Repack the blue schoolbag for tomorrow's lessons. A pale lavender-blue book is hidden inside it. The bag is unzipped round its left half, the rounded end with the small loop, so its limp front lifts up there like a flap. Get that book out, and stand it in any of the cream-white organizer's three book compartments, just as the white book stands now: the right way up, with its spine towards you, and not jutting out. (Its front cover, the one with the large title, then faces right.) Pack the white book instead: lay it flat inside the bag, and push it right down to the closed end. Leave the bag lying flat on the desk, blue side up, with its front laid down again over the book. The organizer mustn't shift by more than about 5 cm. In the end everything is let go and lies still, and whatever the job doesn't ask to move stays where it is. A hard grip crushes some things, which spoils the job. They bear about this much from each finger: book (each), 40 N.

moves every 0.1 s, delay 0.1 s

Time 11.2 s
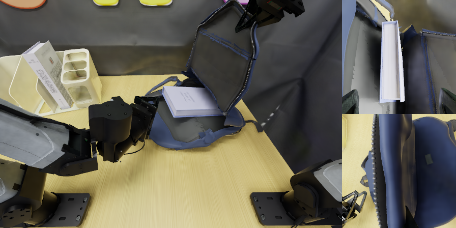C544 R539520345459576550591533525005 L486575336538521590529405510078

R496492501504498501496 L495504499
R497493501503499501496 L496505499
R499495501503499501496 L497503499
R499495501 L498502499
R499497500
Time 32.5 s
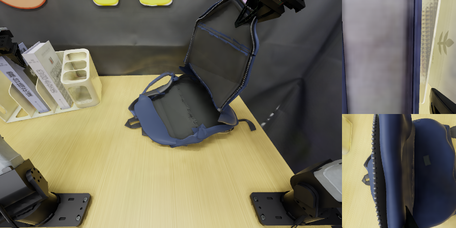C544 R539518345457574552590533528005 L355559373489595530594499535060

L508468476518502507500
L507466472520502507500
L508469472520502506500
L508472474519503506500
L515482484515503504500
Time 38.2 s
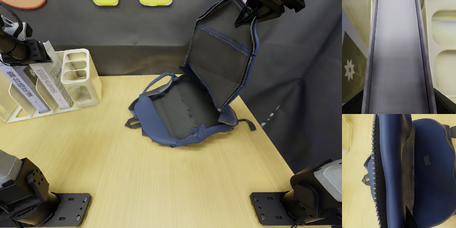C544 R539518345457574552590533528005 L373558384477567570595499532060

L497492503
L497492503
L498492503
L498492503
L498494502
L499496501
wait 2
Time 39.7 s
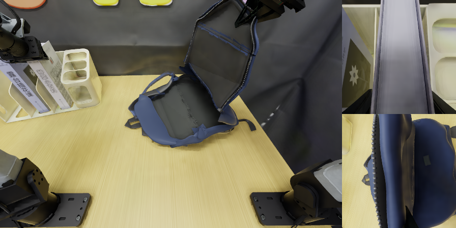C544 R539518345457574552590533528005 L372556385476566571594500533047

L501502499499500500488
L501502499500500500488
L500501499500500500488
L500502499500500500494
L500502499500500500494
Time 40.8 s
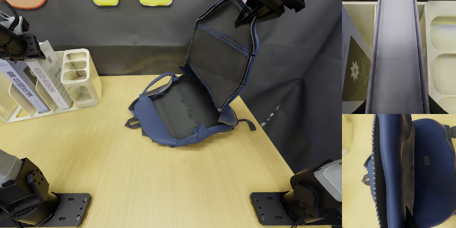C544 R539518345457574552590533528005 L373553383477569569594499533036

L501461495504501502500
L505469485504501502500
L513479463503500501500
L519477445505500502500
L523479433505501502500
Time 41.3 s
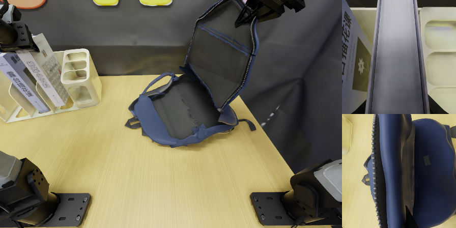C544 R539518345457574552590533528005 L376546377477570568594499533036

L521483432505501502500
L521490433503501502500
L523494435502502501500
L523494436503503501500
L523494437504503502500
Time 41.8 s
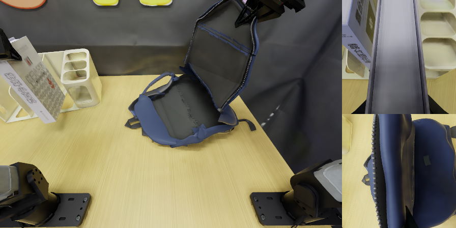C544 R539518345457574552590533528005 L385542348475568568594500535036

L524495445504503501500
L525496453504504500500
L529496475505504495500
L535496492506505490500
L543496509507504483500
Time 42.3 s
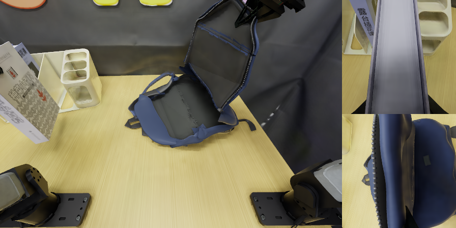C544 R539518345457574552590533528005 L394540328475567570594498535036

L551496517509502477500
L554494519510499474500
L550492518510495473500
L548494517508492472500
L546496518507491471500
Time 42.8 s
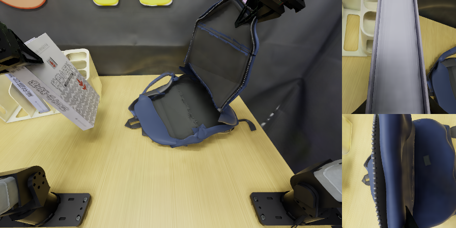C544 R539518345457574552590533528005 L417538336501562578593470523036

L544502517506491471500
L543507516505491471500
L543515514504492471500
L544519513504492472500
L543525510504492472500
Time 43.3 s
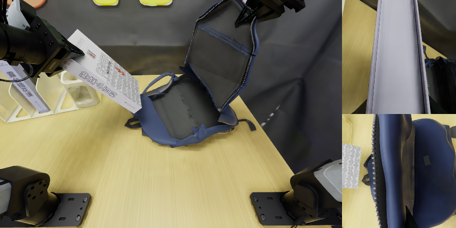C544 R539518345457574552590533528005 L440539343521550584576438518036

L542530509504493473500
L539535508503493474500
L537538507502493475500
L533537505501494478500
L530535505501494480500
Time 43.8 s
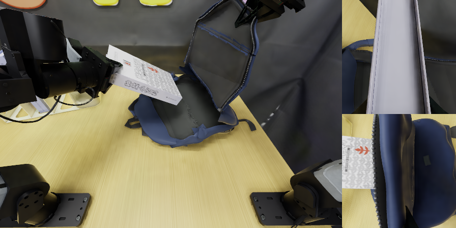C544 R539518345457574552590533528005 L463550348535532588550414511036

L525530504501494482500
L521528504501495485500
L513522503500495489500
L507516502500496492500
L501508500500497495500
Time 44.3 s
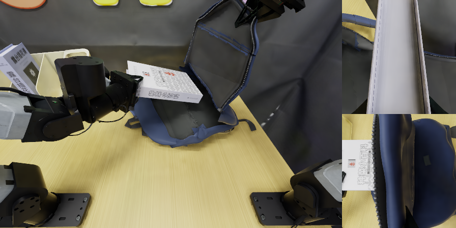C544 R539518345457574552590533528005 L475561350538521590531405509036

L498503500500498496500
L497500499
L497500499
L497500499
L497500499
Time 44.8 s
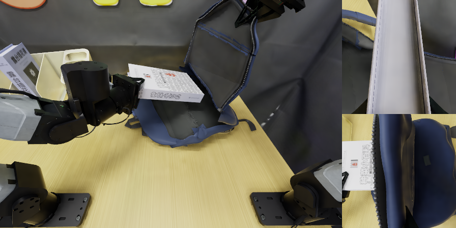C544 R539518345457574552590533528005 L476562350537521590528405510036

L498499499
L499498500
L499497500
L499498500
L499498500
L500498500
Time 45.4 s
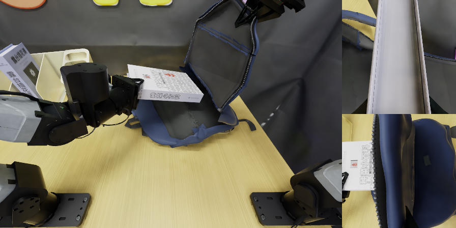C544 R539518345457574552590533528005 L476563350537520591527404510036

L500498500
L500498500
L500498500
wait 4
L512507504
L524515508
L529525509498500502500
L532526511498499503500
L534517513
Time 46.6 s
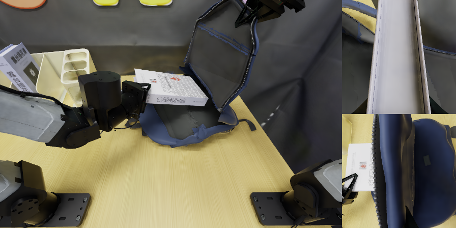C544 R539518345457574552590533528005 L482569351538520590528404510036

L533514513
L532519513
L533519513
L532519513
L529516511
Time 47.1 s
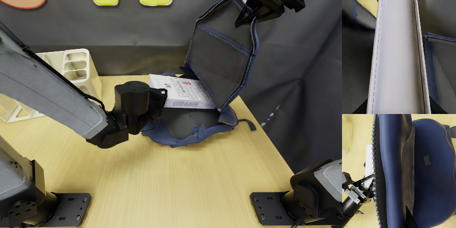C544 R539518345457574552590533528005 L495576355537520591528404509036

L524513510
L521511508
L517509506
L515508505
L514506505
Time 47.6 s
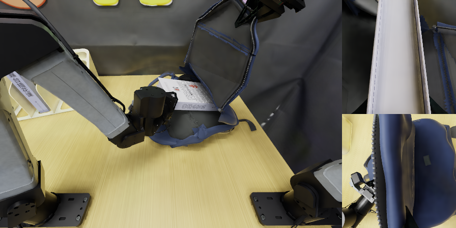C544 R539518345457574552590533528005 L502581358536520591528404510036

L514506505
L514506505
L515506504
L515506504
L513504504
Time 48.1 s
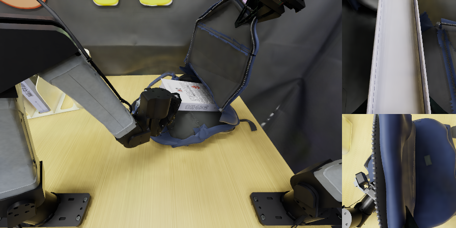C544 R539518345457574552590533528005 L505583359536520591528405510036

L510503503
L508503502
L508503502
L507503502
L507503502
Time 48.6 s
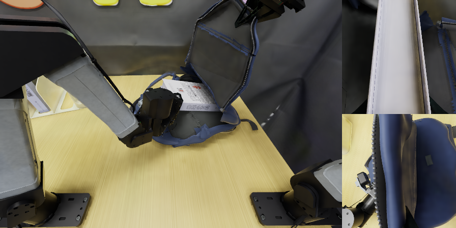C544 R539518345457574552590533528005 L506583359536520591528404510036

L505503501
L504502500
L502502500
hold
hold
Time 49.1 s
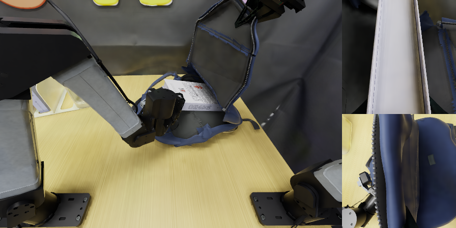C544 R539518345457574552590533528005 L508583360536519591527404509036

hold
L500501500499501500537
L500501500499501500537
L500502499500501501518
L499502499
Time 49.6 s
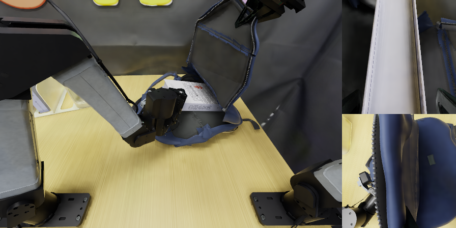C544 R539518345457574552590533528005 L508583360536519591526404509072

L499502499
L499503499
L499503499
L498503500
L495501497
L491500494
L482497486
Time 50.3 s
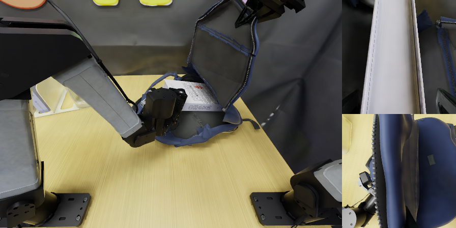C544 R539518345457574552590533528005 L508584360537519591527404509072

L475490480
L469479475
L467475472502499497500
R498503499 L464474476500500501500
R495506498500500498496 L460476481498501505500
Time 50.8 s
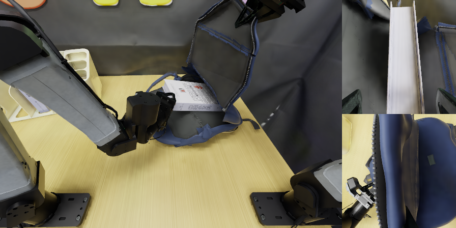C544 R539518345457574552590533528005 L497582351538522590530405510072

R489515496501500496496 L460473488497502508500
R483523494502500495496 L462472494497504510500
R482529492502501493496 L464473498496506511505
R482530490503503492496 L466475498496507512505
R481530488504504490496 L468473498496509512505
